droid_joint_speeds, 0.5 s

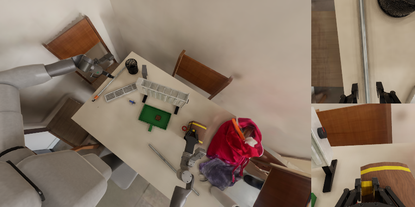R joints -9 56 -18 -94 60 -11 3, 517 -335 114, 95 27 -17, 24 -96 -14, 18. L joints -88 59 107 -79 -122 48 28, 516 375 62, 31 -1 -95, -1 -100 0, 30. Camera 353 -161 871, 22 16 -96, 58 -81 0

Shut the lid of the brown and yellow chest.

[0.02, -0.01, -0.05, 0.01, -0.17, -0.04, -0.08, 0.85, 0.00, 0.00, 0.00, 0.00, 0.00, 0.00, 0.00, 0.59]
